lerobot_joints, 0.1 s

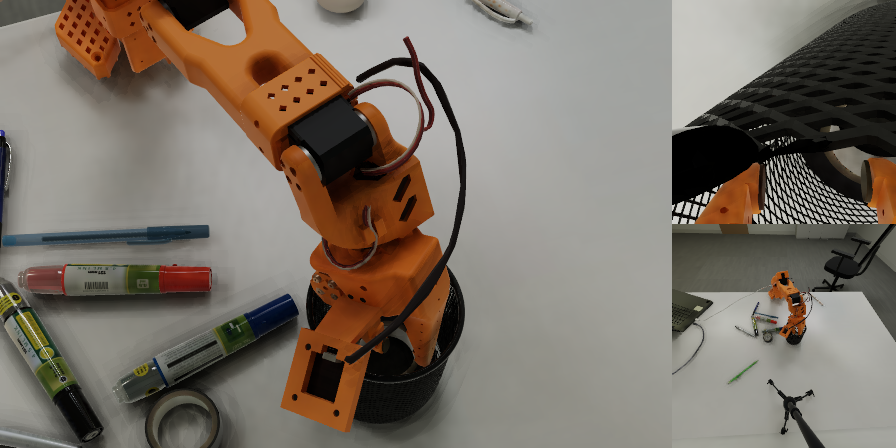R joints -21 48 -54 69 -154, 310 119 67, 42 17 -89, -62 -66 -42, 25. Camera 477 33 581, -44 12 -89, 27 96 0
{"j1.pos": -21.3, "j2.pos": 48.2, "j3.pos": -53.9, "j4.pos": 68.6, "j5.pos": -154.1, "grip.pos": 19}

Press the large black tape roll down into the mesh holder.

{"j1.pos": -21.9, "j2.pos": 48.0, "j3.pos": -52.6, "j4.pos": 67.9, "j5.pos": -153.8, "grip.pos": 21}
